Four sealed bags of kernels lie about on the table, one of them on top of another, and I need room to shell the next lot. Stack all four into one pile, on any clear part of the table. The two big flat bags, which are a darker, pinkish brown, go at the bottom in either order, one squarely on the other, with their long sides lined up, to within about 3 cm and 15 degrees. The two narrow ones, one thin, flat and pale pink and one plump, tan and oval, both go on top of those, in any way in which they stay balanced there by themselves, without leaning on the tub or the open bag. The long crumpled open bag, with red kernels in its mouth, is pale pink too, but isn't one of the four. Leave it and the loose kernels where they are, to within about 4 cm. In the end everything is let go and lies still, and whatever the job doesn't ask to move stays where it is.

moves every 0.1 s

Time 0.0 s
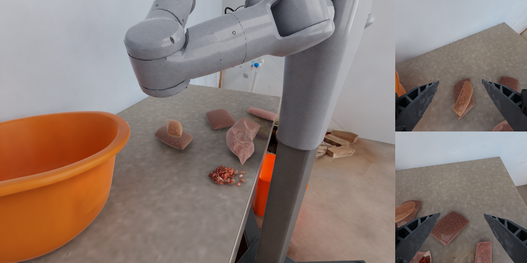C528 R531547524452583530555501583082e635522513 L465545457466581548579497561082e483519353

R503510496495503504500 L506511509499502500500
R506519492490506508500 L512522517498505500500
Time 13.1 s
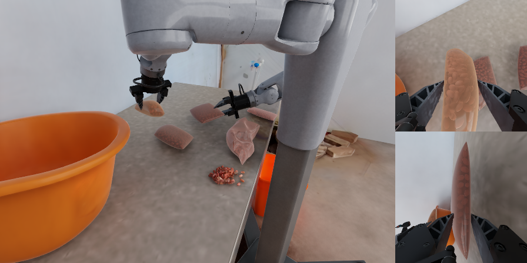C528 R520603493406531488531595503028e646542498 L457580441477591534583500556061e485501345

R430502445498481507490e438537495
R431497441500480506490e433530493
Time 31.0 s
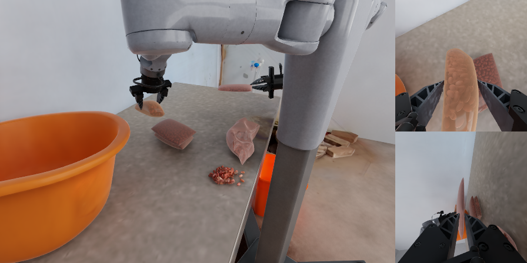C528 R558575496401514494514599499008e664502499 L457580441477591534583500556061e485501345

R468525495498495504493e492552504
R460527492498494505493e485557503
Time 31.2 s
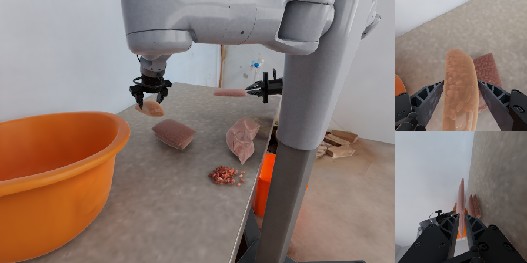C528 R552581495401512490512599499008e662512500 L457580441477591534583500556061e485501345

R453528486497493505493e478560502
R446529481497492504493e470561501
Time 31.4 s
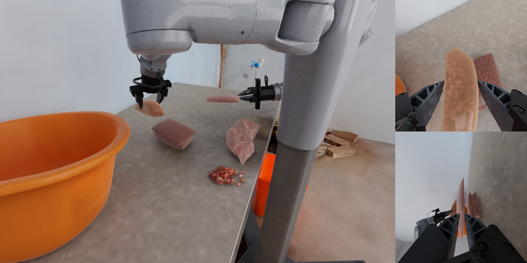C528 R543588493402510485510599498008e658524500 L457580441477591534583500556061e485501345

R439525475498491504493e462559499
R435521470499489504493e454555497
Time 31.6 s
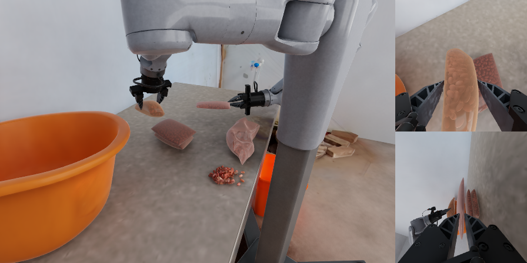C528 R534592490402509480509600498008e653533500 L457580441477591534583500556061e485501345

R432516464499488503493e449549496
R432512462500489503493e445542494
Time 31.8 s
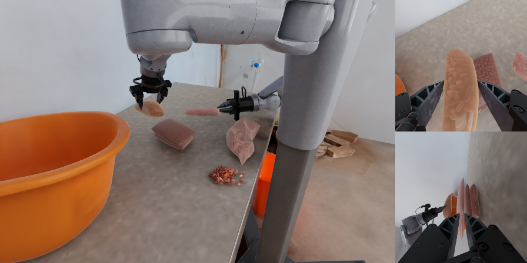C528 R522597483404508472509600498008e643542499 L457580441477591534583500556061e485501345

R436506459501489503493e445534492
R442503458501489502493e447527491
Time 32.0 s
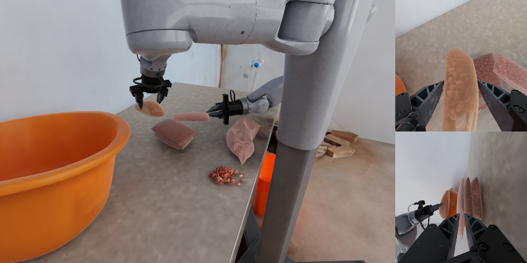C528 R507599474407507463507600500008e630550498 L457580441477591534583500556061e485501345

R449500461502489502493e452520490
R458499466502491501493e459514491
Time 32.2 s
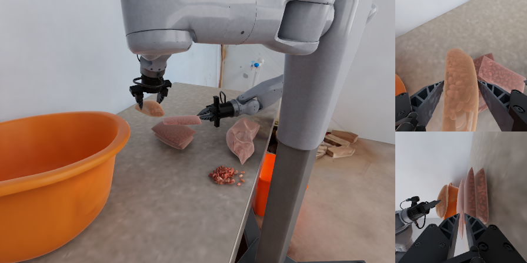C528 R500599468410507458506600502008e623553496 L457580441477591534583500556061e485501345

R469498474501494501493e469509492
R481497482501496501493e481505495
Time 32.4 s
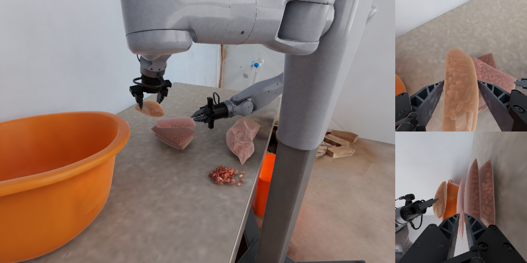C528 R493599462412507453506600503008e616555495 L457580441477591534583500556061e485501345

R492499492e492502498
R497499497
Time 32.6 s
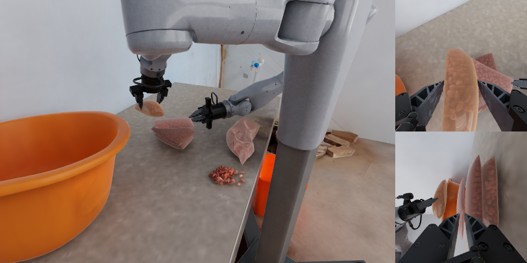C528 R491599462412507453506600503008e615556494 L457580441477591534583500556061e485501345

hold
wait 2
R500503498
